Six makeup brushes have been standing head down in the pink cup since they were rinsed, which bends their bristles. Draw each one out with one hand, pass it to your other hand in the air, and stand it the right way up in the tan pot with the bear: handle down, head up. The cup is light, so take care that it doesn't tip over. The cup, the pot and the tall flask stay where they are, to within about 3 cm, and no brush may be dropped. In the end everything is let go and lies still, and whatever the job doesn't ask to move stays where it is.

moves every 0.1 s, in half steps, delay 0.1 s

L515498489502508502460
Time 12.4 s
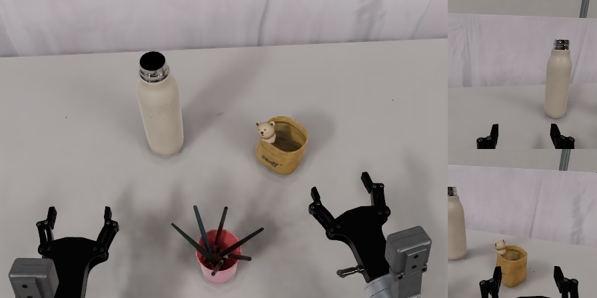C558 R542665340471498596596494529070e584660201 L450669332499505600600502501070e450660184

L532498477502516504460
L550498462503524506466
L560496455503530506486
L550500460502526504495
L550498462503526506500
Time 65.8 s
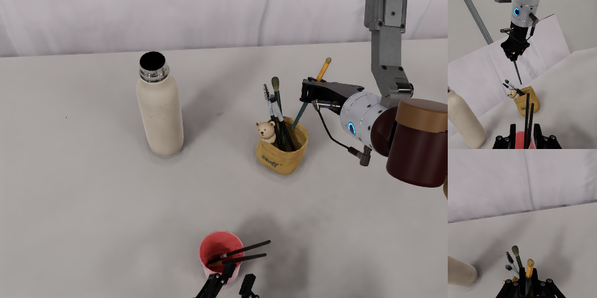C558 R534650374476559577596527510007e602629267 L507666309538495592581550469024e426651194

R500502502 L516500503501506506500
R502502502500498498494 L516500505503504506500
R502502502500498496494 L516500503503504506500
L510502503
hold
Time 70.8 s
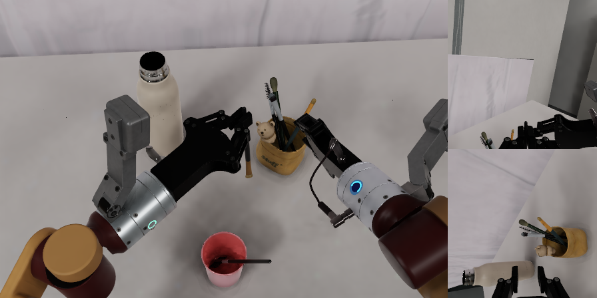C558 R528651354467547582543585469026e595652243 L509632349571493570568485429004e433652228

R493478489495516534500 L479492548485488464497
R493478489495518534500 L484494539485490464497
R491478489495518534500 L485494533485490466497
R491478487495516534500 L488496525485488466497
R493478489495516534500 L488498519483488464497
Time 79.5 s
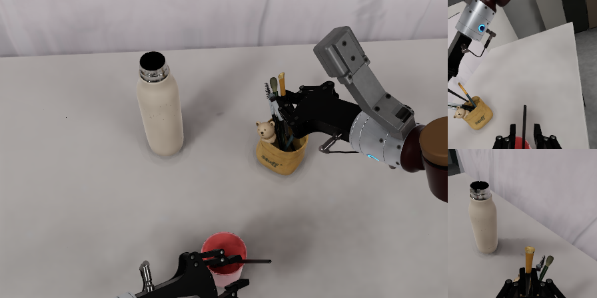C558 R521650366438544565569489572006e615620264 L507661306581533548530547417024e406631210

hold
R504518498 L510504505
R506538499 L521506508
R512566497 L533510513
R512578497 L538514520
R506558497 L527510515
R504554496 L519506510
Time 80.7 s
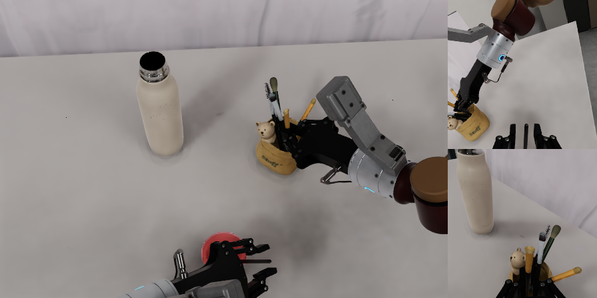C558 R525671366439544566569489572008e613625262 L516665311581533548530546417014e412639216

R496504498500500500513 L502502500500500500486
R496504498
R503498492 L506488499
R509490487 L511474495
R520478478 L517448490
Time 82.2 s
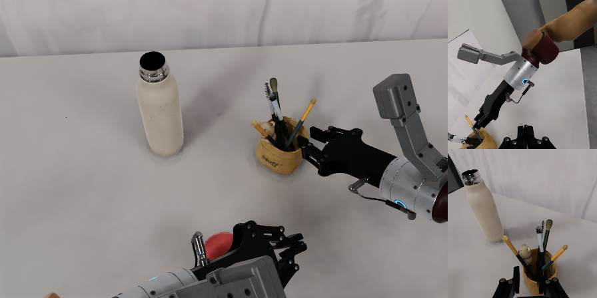C558 R530661357434537566574516565021e622625252 L524639308582528550537541417004e413638219

R495484489490506519500 L478472540494488481496
R497486494493506515500 L474484542496490484496e516520496
R493482493490508521500 L467486553494490479496
R491482493490508521500 L463490557492488479496
R489482493490508523500 L463492557492488479496
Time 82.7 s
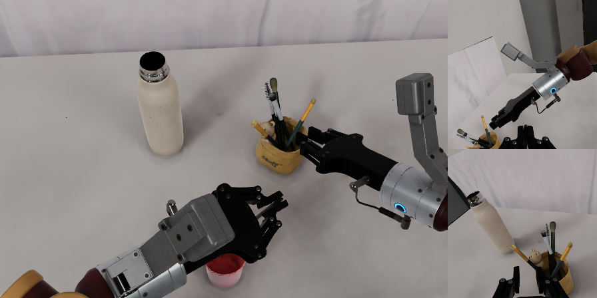C558 R529657355432531567573536558021e623628249 L517633319581516556551527418004e417643219

R485480493488508525500 L460494561492488477496
R487484493488508521500 L462496559494488479496
R485482493490508523500 L462496561492488477496
R483480492487510527500 L458494564492486473496
R487486493490508521500 L465496551494488479496
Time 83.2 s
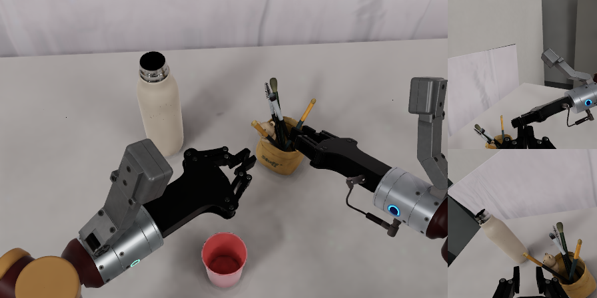C558 R525652354432523570567559546021e621631246 L508632335577503564563508423004e423647221

R485482493490508525505 L465498549492488477496
R483480492485510531505 L460494559491484471496
R479480490483510535500e478536482 L458496560489482469496
R481480492483512535500e474538479 L465494553489482469496
R483482492483512535500 L470494545489482467496
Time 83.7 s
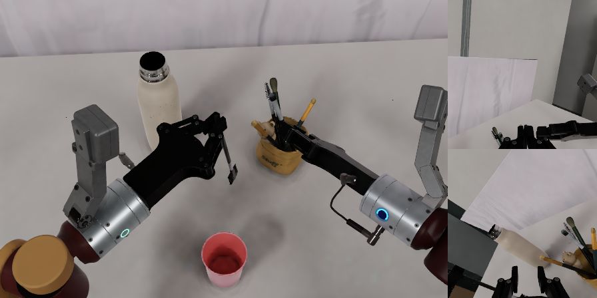C558 R522648352433515573554577533026e618637244 L500631346569493572571488431004e430652223

R483480492483512535500 L472494538489484467496
R485482493483512535500 L475498532489484469496
R485484493485512535500 L477498528489482469496
R489486493483512533500 L484498521489484467496
R489486493483512533500 L484498517489484467496
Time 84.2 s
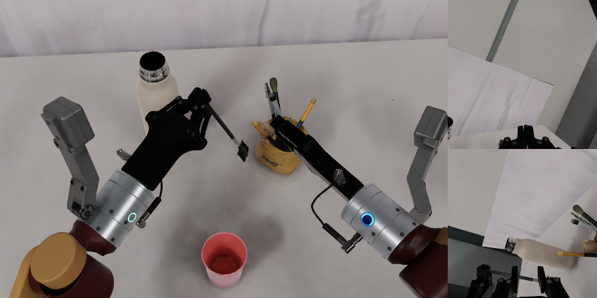C558 R518644351438507578530594515026e612644240 L495630355554482582573461444004e440657223

R491484493483512535500 L485500515489482467496
R491488493483512535500 L489498511489484467496
R492488495483512535500 L493498507489484467496
R492490495483512535500 L491498507489484467496
R494492495483512535500e452532471 L494500503489484467496
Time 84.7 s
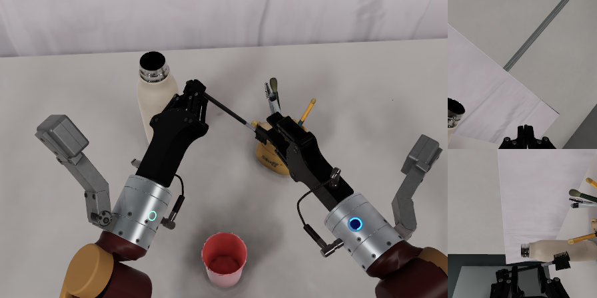C558 R516641350446501584498600497026e603651235 L493629359534478591563433460004e454662221

R496492496483512535500e451532469 L492500503489482467496
R498494496483512537500 L494500501489484467496
R498494498483512535500 L494500499489484467496e522502498
R500494498485512531500 L492500499491484471496e506500503
R500494498487510529500 L504500498492490475496
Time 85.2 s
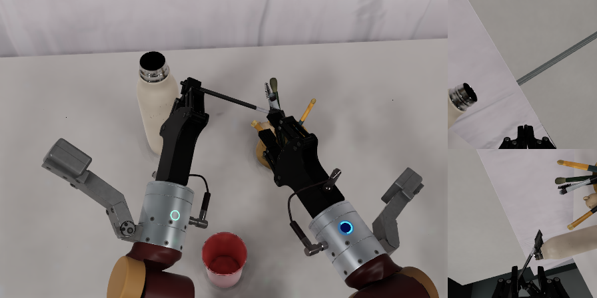C558 R515640349454500589471594485026e593657229 L491629359515479597547416475004e464664219

R502498498492506517500 L504496498495494486496
R502498500497502506500e483506488 Le498500502
R504496500e489504493 Le490500501
hold
hold
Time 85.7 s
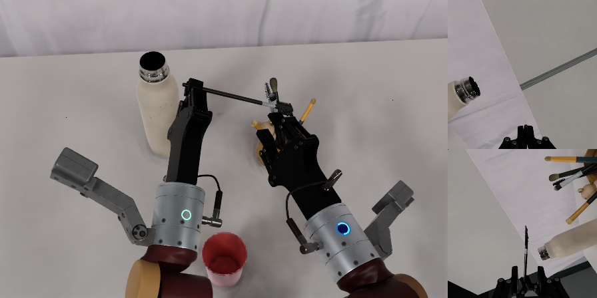C558 R515639349457500590461590482026e587659227 L491629359510481598541411479004e465663220

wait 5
R489500527
R477500556
R474498560500500500491 Le467496511
R476498546500500500491 Le459494512
R486498525500500500477 L504498500
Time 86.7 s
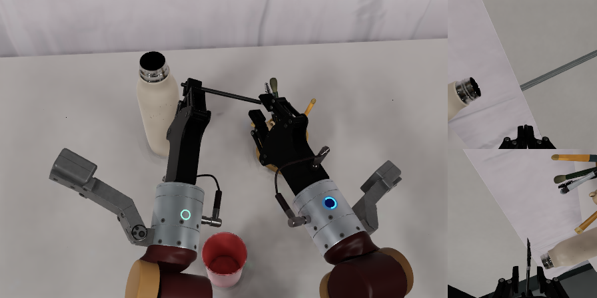C558 R512639358458500591461590482021e583659233 L491629359509481598541411479004e462663220

R493498509500498500481
R496500502500498500491
R496502502e490502497 Le465494511
Re490502497 L500502500500500500521e463492511
L502502498500502502521
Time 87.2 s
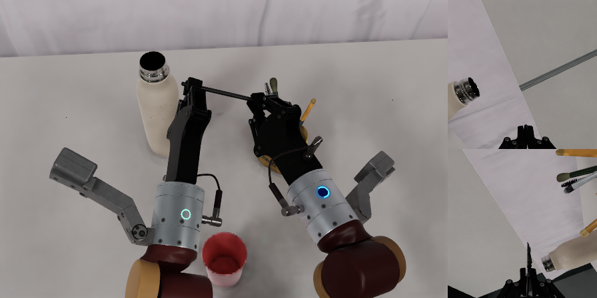C558 R510639360457500590461590482005e581658236 L491629359510481598541411479006e458663221

R506504501 L497504492500500500517
R510506501 L488502483
R516508501 L479502468500500504500
R520510502 L472500459499500508500e451496467
R516506501500500496496 L463502466498498520500
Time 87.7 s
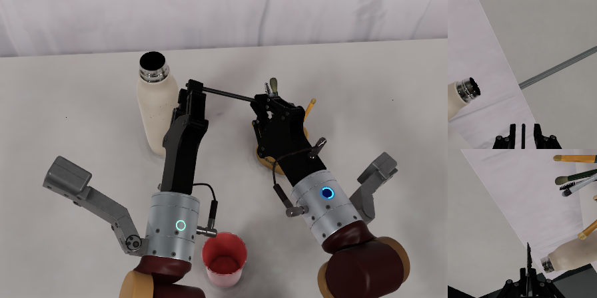C558 R512640360457500590461590482005e582658235 L489629355511481598543412478024e454662219

R510504501 L460502478499496530500
R506500503503500488496 L454502494499496536500
R506498503505498484496 L447500503497496536500
R508498503508496477496 L449496505499498532500
R510500503509494473496 L456492502501498528500
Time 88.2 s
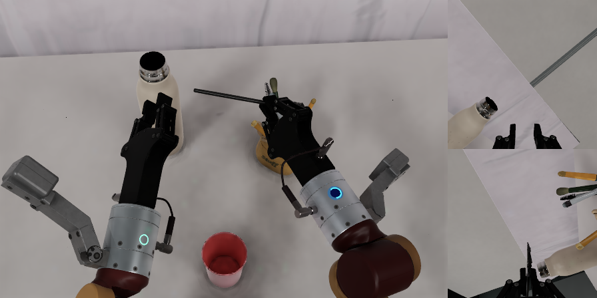C558 R515641360456502590471594484005e587657236 L478630352513487598568429481024e440659215

R512496505509494467496e527488515 L474496502500498516500
R514494505510494463496e528486519 L490496501
R513490507509492465496 L498496500
R515490509510492463496 L498496500
R515488511512494463496
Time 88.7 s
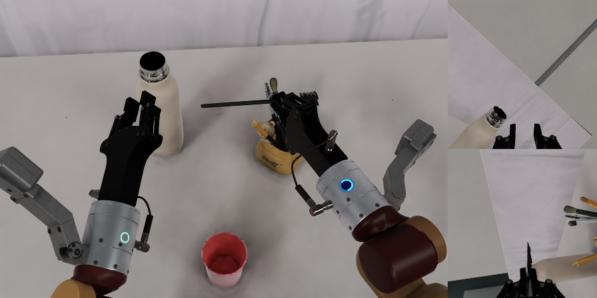C558 R519641362453510588503599490005e595653241 L474629352513488598573434482024e436657215

R513486513512494463496
R513486513510492463496
R515484513510492461496
R515486515512494461496
R513486515512494463496
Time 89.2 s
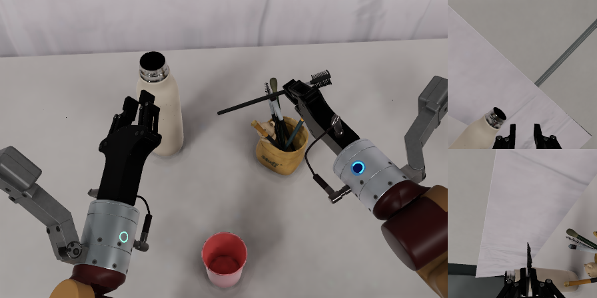C558 R522639365452518586533595499005e602646248 L474629352513488598573434482024e435657215

R513488515510494463496
R514488517510494461496
R512488517510494463496e508478525
R513488515510494463496e504480522
R511490515510494463496
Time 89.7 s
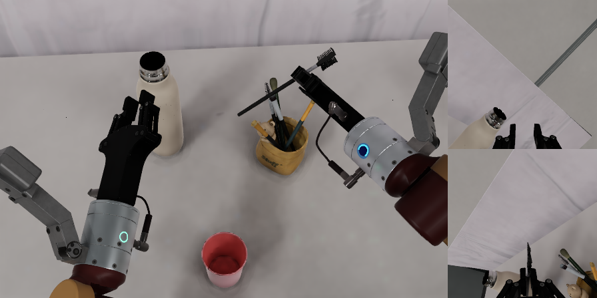C558 R525637368454526585561578509005e606639254 L474629352513488598573434482024e435657215

R511490515510494463496
R511494515510494463496
R509494513510494461496
R507498511510496461496
R505498511512494463496
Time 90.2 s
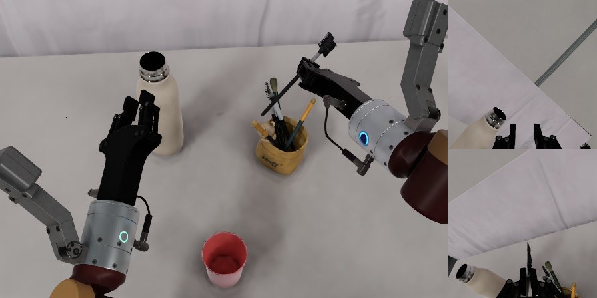C558 R528636371460533585583553519005e608633259 L474629352513488598573434482024e435657215

R505504509510494463496
R505506509510494463496
R500510504510494463496
R500514502510494463496
R498522500506498478496
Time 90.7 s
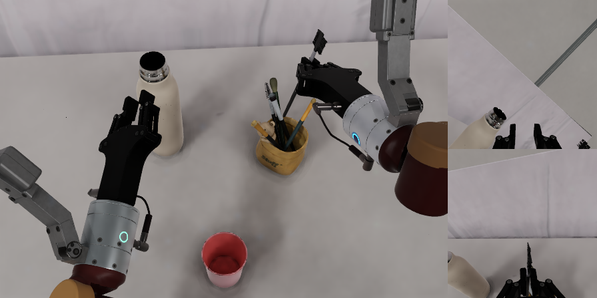C558 R529638373466538586594522527005e609628263 L474629352513488598573434482024e435657215

R498526500503500492496
R498528500
R494524497
R496520498e491516493
R496518498e491516493
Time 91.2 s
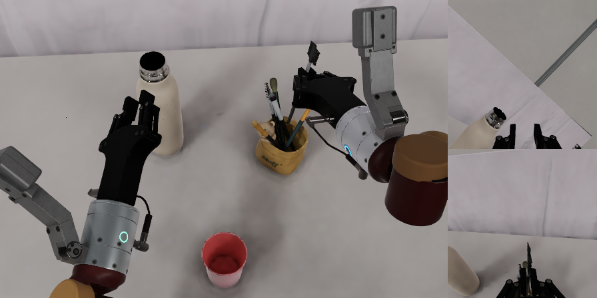C558 R528643372468538587595515528005e608628263 L474629352513488598573434482024e435657215

R498516500
R498514500
R498512500
R496510500
R496504500
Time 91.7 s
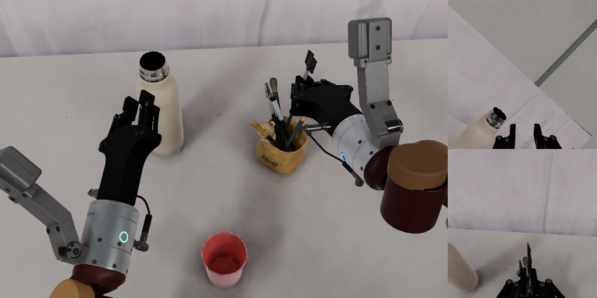C558 R528646372468539587595515528005e608630262 L474629352513488598573434482024e435657215

hold
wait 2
R496520498
R496540496
R495566491
R491574491
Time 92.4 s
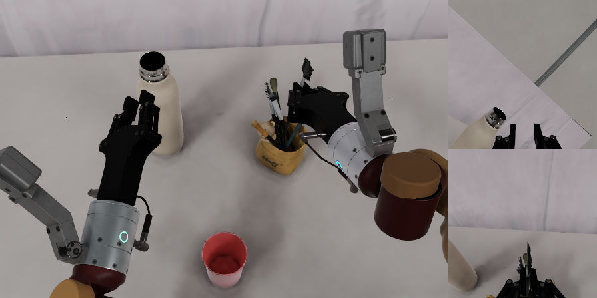C558 R527651372468538587595515528005e607632261 L474629352513488598573434482024e435657215

R493556491
R493552493
R492556495
R493556493
R495538493
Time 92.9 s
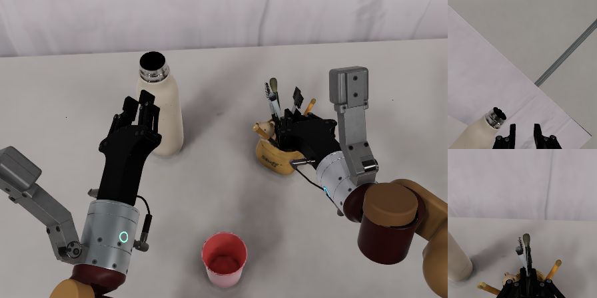C558 R526665370468538587595515528005e605636259 L474629352513488598573434482024e435657215

R498514498500500500518
R498506500498500500518
R500502500500500500515
Re494508495
R503494494
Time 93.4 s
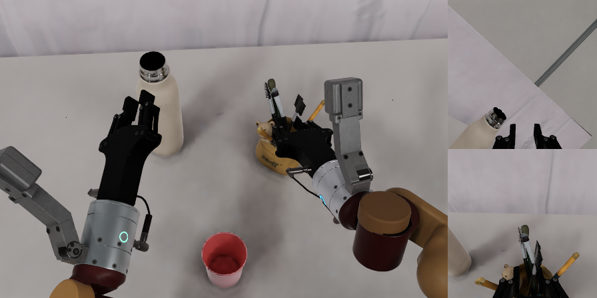C558 R525669370468539587595514528022e605637258 L474629352513488598573434482024e435657215

R503490488
R508478475
R515472467
R532458463
R550446464
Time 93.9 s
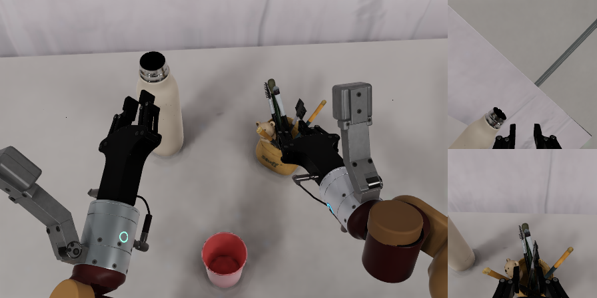C558 R528664363468539586595515528022e609636255 L474629352513488598573434482024e435657215

R563450492
R561462514
R554472523
R540474520
R535480515
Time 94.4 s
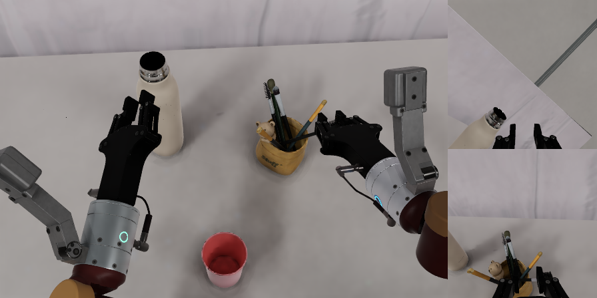C558 R540656363468539586595515528022e618631251 L474629352513488598573434482024e435657215

R531484513
R527486513
R521488512
R519488510
R517488508
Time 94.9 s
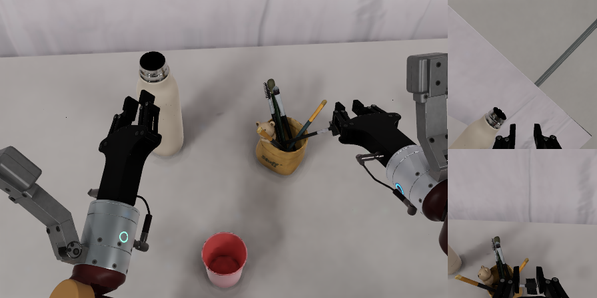C558 R546653366468539586595515528022e621629250 L474629352513488598573434482024e435657215

R517490508e503502494
R515490507e500504496
R515494507
R508496505
R506498503
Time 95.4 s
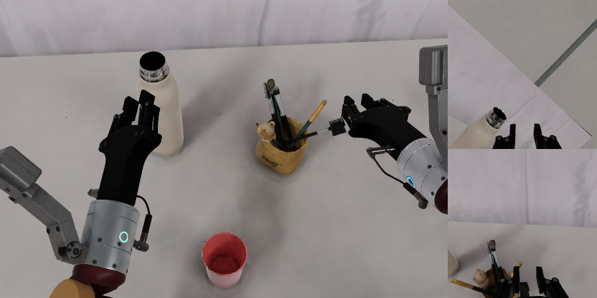C558 R548651367468539587595515528022e621629250 L474629352513488598573434482024e435657215

R504498502
R504498502
R504498502
R502496502
R502498500
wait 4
R505494484
R511486471500500502500
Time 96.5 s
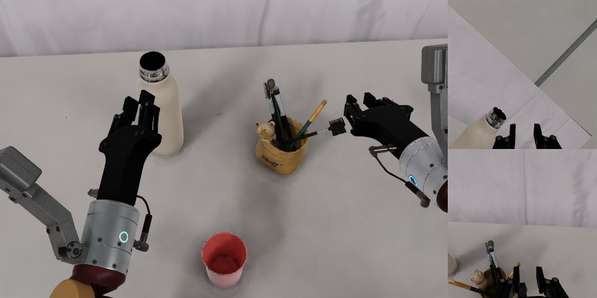C558 R549651367468539587595515528022e622629249 L474629352513488598573434482024e435657215

R509492465504504518500
R505500464509506531500
R495532463507504535500
R491544469507504535500
R484560478505506535500
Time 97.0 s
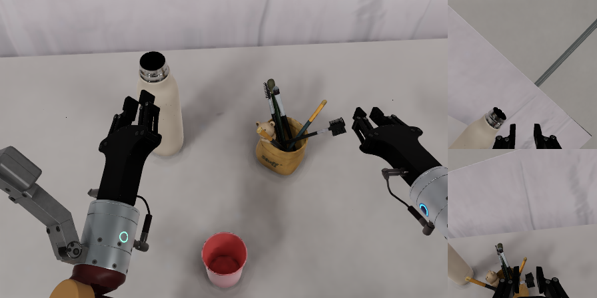C558 R550650359465525590591533527022e625631240 L474629352513488598573434482024e435657215

R479568486507508535500
R472574493507506535500
R470580497505506535500
R471572509505506535500
R470564515505506535500
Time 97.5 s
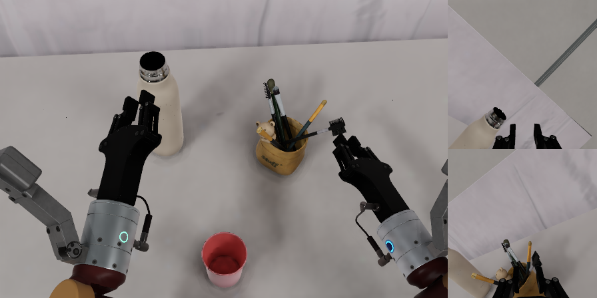C558 R544666359465504593576560526022e614644235 L474629352513488598573434482024e435657215

R483542512502504520500e446538497
R486526519504504518500e446532501
R487514529508506525500
R486520525504506522500
R492506523501504512500
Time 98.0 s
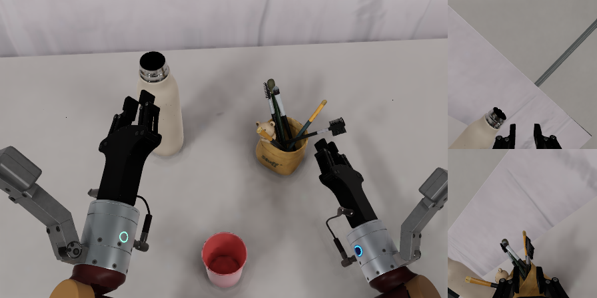C558 R540673363468494594564572527022e602652236 L474629352513488598573434482024e435657215

R496500524
R494494522
R494496518
R495498516502500502500
R495498516
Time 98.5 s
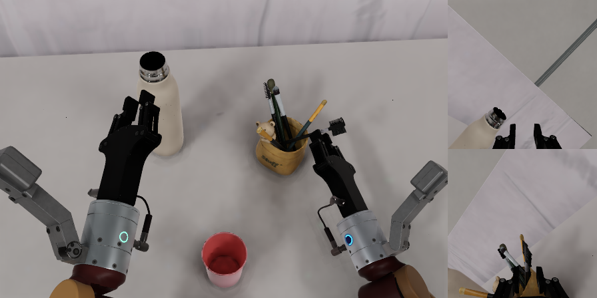C558 R538673368469492595562574526022e596653239 L474629352513488598573434482024e435657215

R495498516
R497496512
R497498508500500502478
R500498504500500500478
R498498504500500500488
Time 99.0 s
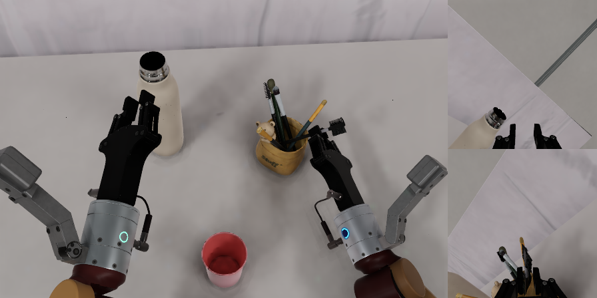C558 R537672370469491595561574527005e595653241 L474629352513488598573434482024e435657215

hold
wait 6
R500494500499496494496
R500488502495494487496
R496476504494492477496
R489468507493488471496
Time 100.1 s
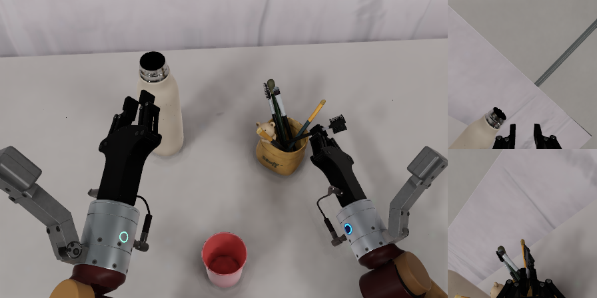C558 R537672370467497594565571525005e597651243 L474629352513488598573434482024e435657215

R483466508493486467496
R483470510493486467496
R479476510493486467496
R479478510493486467496
R475482512493486469496
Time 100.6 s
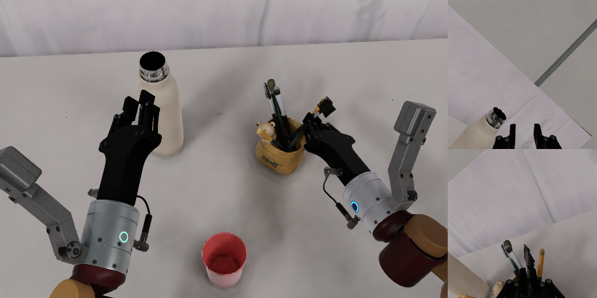C558 R533668372458517589580552528005e605644249 L474629352513488598573434482024e435657215

R475486514493486469496
R473492514493486467496
R473496514493486467496
R473502514493488469496
R473504514493490471496
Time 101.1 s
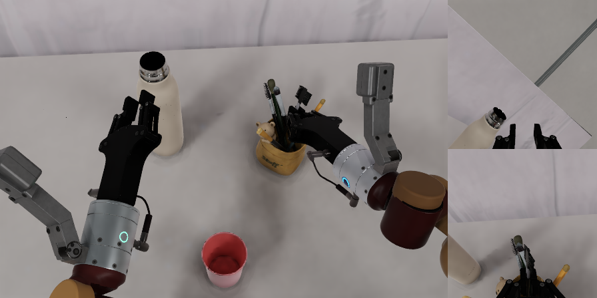C558 R526668375455539581589528536005e604637258 L474629352513488598573434482024e435657215

R479504510496492482496
R487504507497494488496
R496504502499498494516
R498504500498500498516e494506497
R500504498500500500513
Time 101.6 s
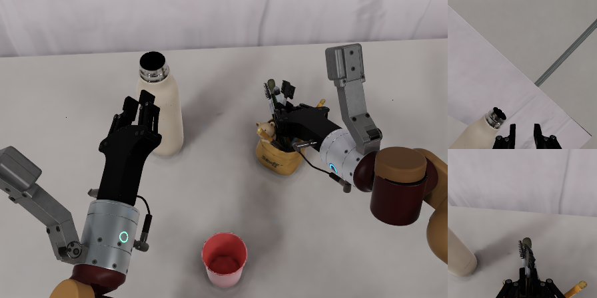C558 R523668377457545578590520538012e602634263 L474629352513488598573434482024e435657215

hold
R505494492
R509484487
R516474475
R519468466
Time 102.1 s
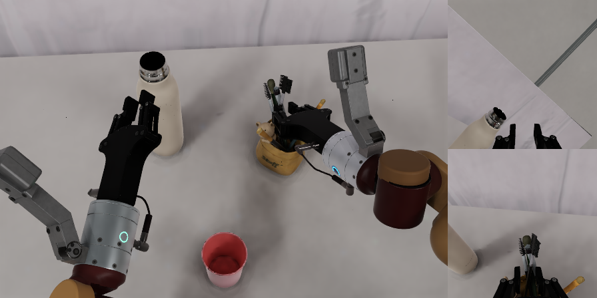C558 R524667375457545578590520538019e604634261 L474629352513488598573434482024e435657215

R544456458
R567448452
R565460468
R544480484
R525492490
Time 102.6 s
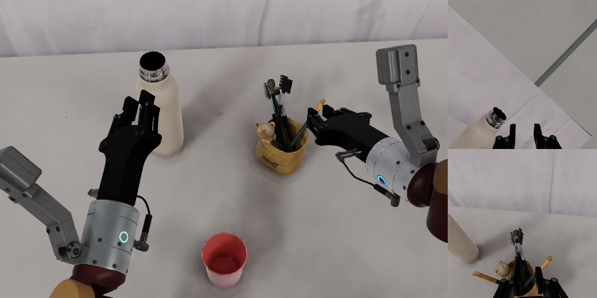C558 R536658366457545578590520538019e616631254 L474629352513488598573434482024e435657215

R521492492
R517492494
R514492495
R514492495
R513494495
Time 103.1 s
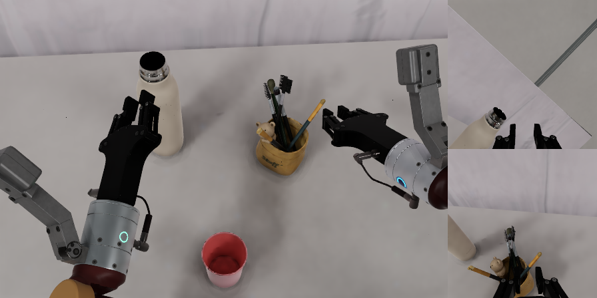C558 R541656365457545578590520538019e619629251 L474629352513488598573434482024e435657215

R514494495
R508496497
R504496498
hold
hold
